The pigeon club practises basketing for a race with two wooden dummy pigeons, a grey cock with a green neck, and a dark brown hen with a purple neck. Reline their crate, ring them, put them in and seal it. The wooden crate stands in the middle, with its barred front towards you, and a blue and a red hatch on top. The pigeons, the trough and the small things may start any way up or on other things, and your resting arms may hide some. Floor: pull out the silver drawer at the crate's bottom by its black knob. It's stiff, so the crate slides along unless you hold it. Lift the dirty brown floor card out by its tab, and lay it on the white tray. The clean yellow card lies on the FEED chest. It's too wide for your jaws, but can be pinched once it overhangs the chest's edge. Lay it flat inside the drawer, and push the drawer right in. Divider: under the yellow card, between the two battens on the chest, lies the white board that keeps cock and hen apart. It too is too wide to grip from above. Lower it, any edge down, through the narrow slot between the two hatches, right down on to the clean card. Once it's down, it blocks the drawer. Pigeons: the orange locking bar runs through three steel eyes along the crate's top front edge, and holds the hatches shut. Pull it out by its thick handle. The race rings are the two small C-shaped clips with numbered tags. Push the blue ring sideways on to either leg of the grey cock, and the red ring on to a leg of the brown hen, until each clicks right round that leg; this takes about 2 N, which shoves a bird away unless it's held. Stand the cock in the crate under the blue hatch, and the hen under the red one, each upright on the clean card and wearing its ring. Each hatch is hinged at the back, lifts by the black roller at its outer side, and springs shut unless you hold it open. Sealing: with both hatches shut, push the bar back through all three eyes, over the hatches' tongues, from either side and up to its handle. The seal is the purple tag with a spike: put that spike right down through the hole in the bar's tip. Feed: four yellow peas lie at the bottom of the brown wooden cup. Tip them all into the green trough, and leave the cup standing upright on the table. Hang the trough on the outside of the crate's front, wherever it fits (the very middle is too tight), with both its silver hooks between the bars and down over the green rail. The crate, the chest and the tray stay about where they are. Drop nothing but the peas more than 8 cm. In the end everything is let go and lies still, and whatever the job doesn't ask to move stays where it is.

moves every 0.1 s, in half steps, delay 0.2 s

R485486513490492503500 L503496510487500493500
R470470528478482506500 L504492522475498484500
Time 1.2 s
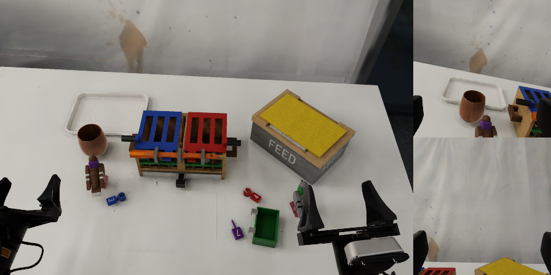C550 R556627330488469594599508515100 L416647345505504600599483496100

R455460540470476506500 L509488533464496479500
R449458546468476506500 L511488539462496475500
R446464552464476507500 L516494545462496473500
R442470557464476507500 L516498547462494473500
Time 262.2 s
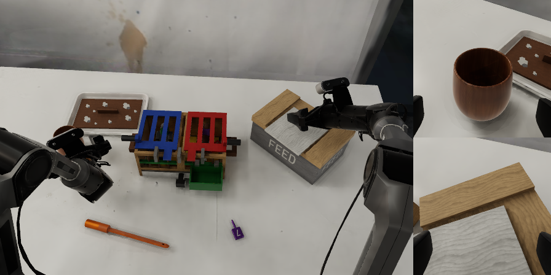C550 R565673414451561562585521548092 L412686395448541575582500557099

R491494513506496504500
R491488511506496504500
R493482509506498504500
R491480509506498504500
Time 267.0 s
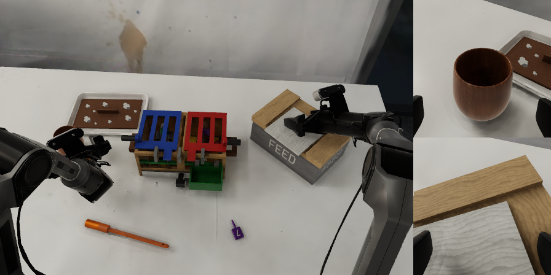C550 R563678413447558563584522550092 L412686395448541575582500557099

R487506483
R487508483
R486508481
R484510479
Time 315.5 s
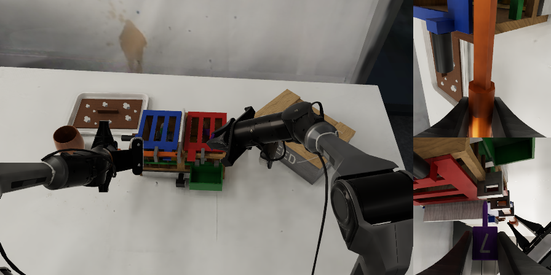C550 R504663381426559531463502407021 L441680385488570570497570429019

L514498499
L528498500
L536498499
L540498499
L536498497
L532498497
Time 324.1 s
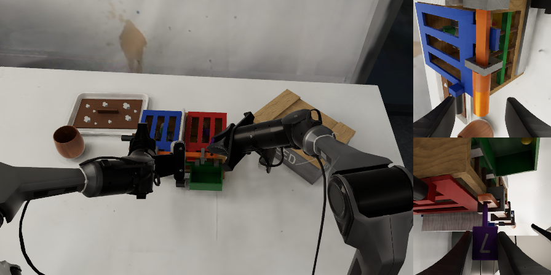C550 R504668382425558531464503407021 L465672376487570570497571429043

R500520500
R502522500
R502522500
R502522500
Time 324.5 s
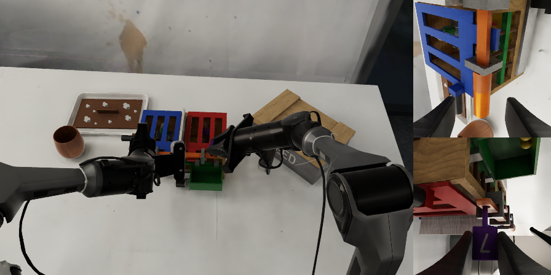C550 R504670382424558530465503406021 L465672376487570570497571429043

R502516500
R502510500
R502508500
R502506500
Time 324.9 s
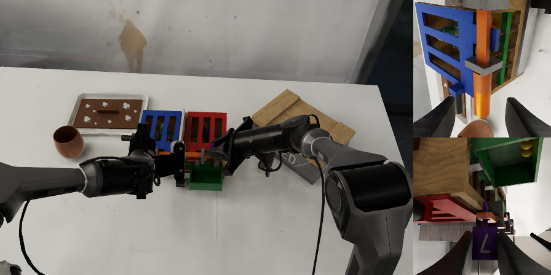C550 R504672382424558530465503406021 L465672376487570570497571429043

R502506500
R502506500
R502506500
R502506500
R502506500
R500504500
hold
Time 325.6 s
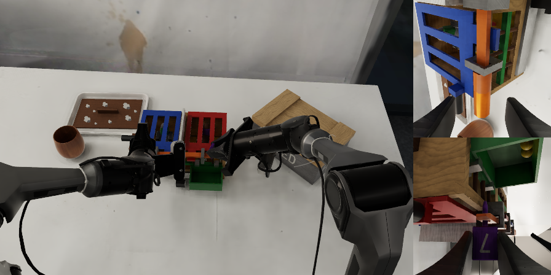C550 R504672382424558531464502407021 L465672376487570570497571429043

hold
hold
R500502500500500500519 L471492494
R500502500500500500519 L443484488
R500502498500500500514 L437480487
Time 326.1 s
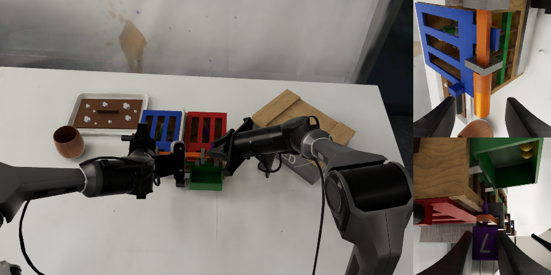C550 R504673382425558531464502407024 L464671376488570570496571429043

R498500496 L433480489
R498500494 L431480487
R498498494 L439482489
R498498494 L437480489
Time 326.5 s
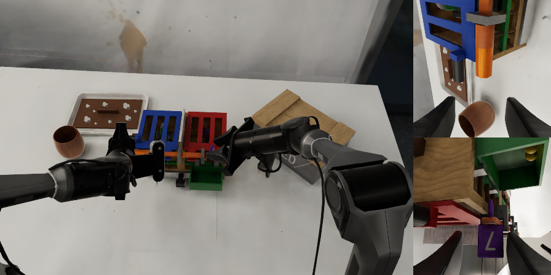C550 R504673382425558532463503407038 L451667373486569570496571429043

R496498494 L437480489
R496498494 L439480489
R511492489 L465488493
R525486484 L490496499
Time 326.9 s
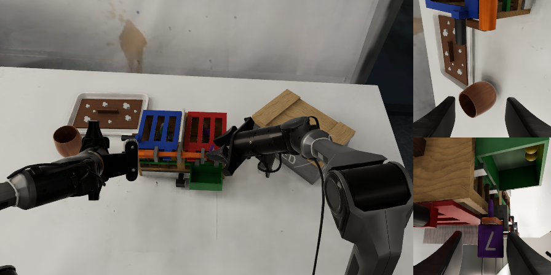C550 R504673382425558532463503407038 L438664370486570570497571429043

R523484482 L504500504
R518478478 L508500503
R514476479500494502500 L506500504
R514476479498494502500 L506500504
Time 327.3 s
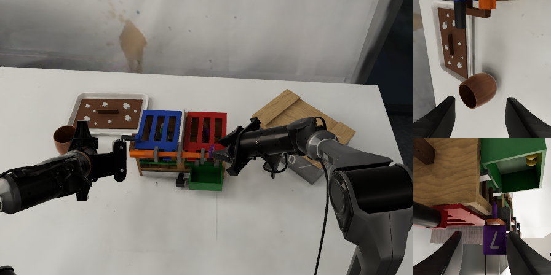C550 R508672382426559533461503408038 L436663370486570570496570429043

R512478479 L506500504
R510480479 L508500503
R508480479 L508500503
R509482481 L506500504
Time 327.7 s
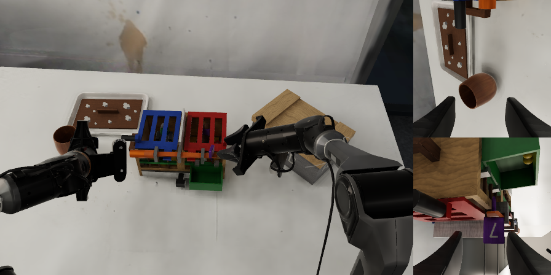C550 R511670381426558533461503408038 L436663370486570570496570429043

R509482481 L504500504
R505486482 L504500504
R501488484 L504500502
R497492486 L506500502
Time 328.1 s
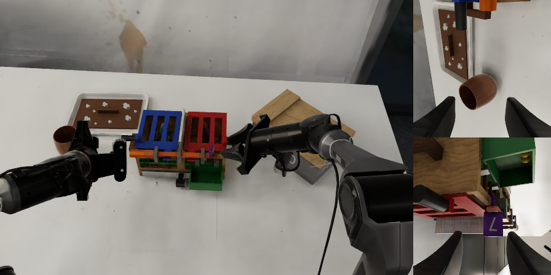C550 R513668380426558533462503408038 L436663370487570570496571429043

R497492486 L506500502
R497492486 L506500502
R497492486 L506500502
R497492486 L506500502
R497492486 L504500502
R497494490 L504500502
R498496494
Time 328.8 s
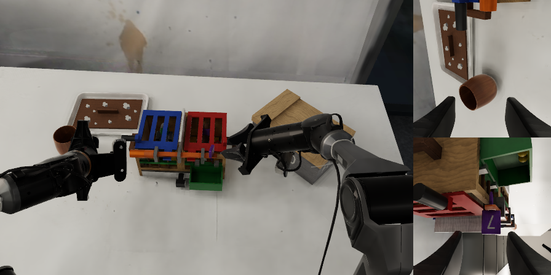C550 R513667379425558532463503407038 L437663370487570570496571429043

hold
hold
hold
hold
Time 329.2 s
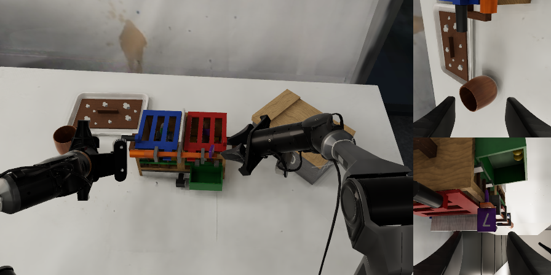C550 R513667378425558531463502407038 L437663370487570571496571429043

hold
hold
hold
hold
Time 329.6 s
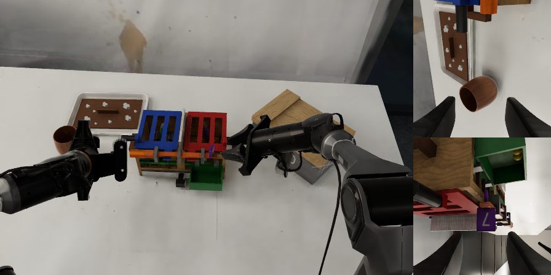C550 R513667378425558531463502407038 L437663370488570571496571429043

hold
hold
hold
hold
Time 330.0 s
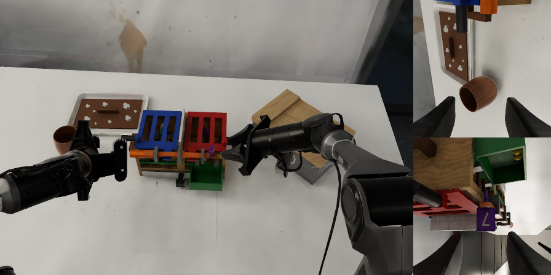C550 R513667378425558531463502407038 L437663370488570571497571429043

hold
hold
hold
hold
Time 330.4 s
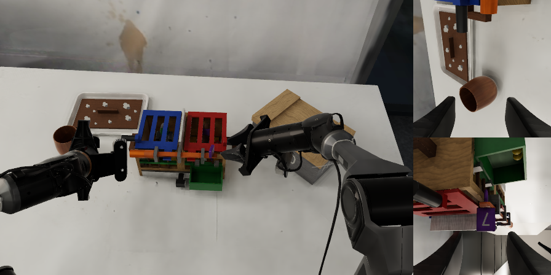C550 R513667378425558531463502407038 L437663370488570571497571429043

done
